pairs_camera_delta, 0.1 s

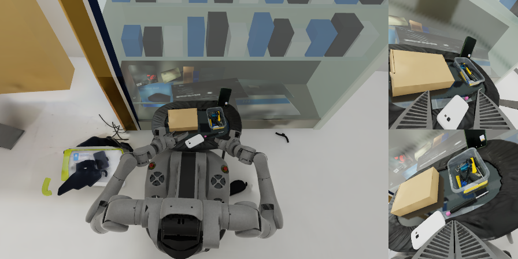R 140 64 1416, -37 -18 91, 88 26 41, 0. L -84 23 1372, 54 -33 78, 83 8 -54, 81. Camera 1326, 2 -53 -85

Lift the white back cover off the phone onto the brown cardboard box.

R: position x=-3 y=-15 z=+13 rotation rx=-4.3 ry=-3.0 rz=+2.0 | L: position x=+15 y=-3 z=+16 rotation rx=+1.0 ry=-1.5 rz=+9.7 grip=+1
